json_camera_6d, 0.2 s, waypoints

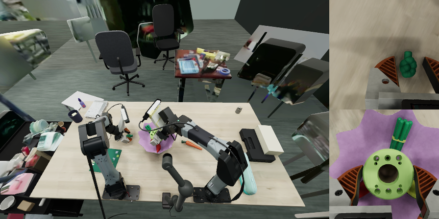R -43 152 807, -48 36 80, 46 -66 59, 91. L -265 196 973, 49 44 76, 37 68 -63, 52. Camera 877, -1 -66 -75
{"right": {"position": [-0.043, 0.152, 0.807], "rotation": [-0.742, -0.652, -0.152, 0.464, -0.664, 0.586], "gripper": 0.091}, "left": {"position": [-0.265, 0.196, 0.973], "rotation": [0.791, -0.587, -0.169, 0.371, 0.682, -0.630], "gripper": 0.052}}

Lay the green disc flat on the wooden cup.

{"right": {"position": [-0.047, 0.150, 0.807], "rotation": [-0.735, -0.659, -0.159, 0.471, -0.665, 0.579], "gripper": 0.085}, "left": {"position": [-0.265, 0.197, 0.974], "rotation": [0.794, -0.583, -0.174, 0.368, 0.688, -0.626], "gripper": 0.053}}
